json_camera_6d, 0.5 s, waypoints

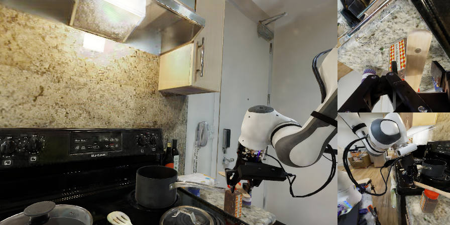R 278 305 670, -4 92 38, -100 -5 3, 54. Camera 417, 6 -100 3
{"arm": {"position": [0.278, 0.305, 0.670], "rotation": [-0.050, 0.381, -0.923, -0.998, -0.054, 0.032], "gripper": 0.054}}

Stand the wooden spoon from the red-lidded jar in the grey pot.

{"arm": {"position": [0.279, 0.304, 0.672], "rotation": [-0.063, 0.385, -0.921, -0.997, -0.061, 0.042], "gripper": 0.000}}
